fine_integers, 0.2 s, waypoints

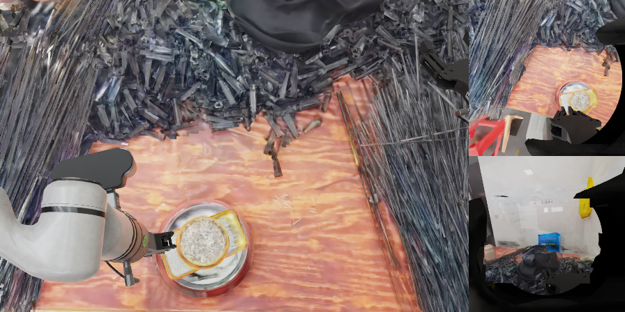R 516 -314 250, 92 27 -29, 28 -96 -2, 62. L 222 121 132, 2 -7 -100, 24 -97 8, 13. Camera 159 -5 908, 27 1 -96, 2 -100 0
51641,-31387,25028,-23659,-3143,-17426,6200,22250,12091,13159,30438,3710,114,1298

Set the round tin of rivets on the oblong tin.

51641,-31387,25028,-23659,-3143,-17426,6200,22409,15456,13250,30465,3892,113,1397
